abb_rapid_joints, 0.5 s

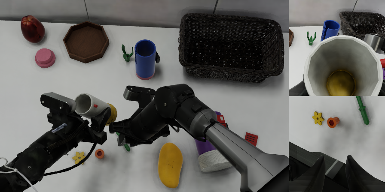R joints 43 112 -84 30 59 17, 258 44 146, -16 46 -87, 17 -86 -48, 27. L joints -36 67 -32 -65 -8 49, 299 111 234, 77 -45 -44, -37 -89 27, 48. Camera 16 -16 951, 41 3 -91, 7 -100 0
T_ROB_R: MoveAbsJ [42.6,111.9,-84.2,29.6,58.9,17.4], vmax, fine, tool0;
T_ROB_R: g_MoveTo 27.2;
T_ROB_L: MoveAbsJ [-36.3,67.3,-32.1,-65.0,-7.9,49.3], vmax, fine, tool0;
T_ROB_L: g_MoveTo 47.9;

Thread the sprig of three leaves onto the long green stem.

T_ROB_R: MoveAbsJ [43.0,112.6,-85.3,29.0,58.5,17.2], vmax, fine, tool0;
T_ROB_R: g_MoveTo 26.7;
T_ROB_L: MoveAbsJ [-35.9,67.5,-32.9,-66.0,-6.3,51.7], vmax, fine, tool0;
T_ROB_L: g_MoveTo 36.5;
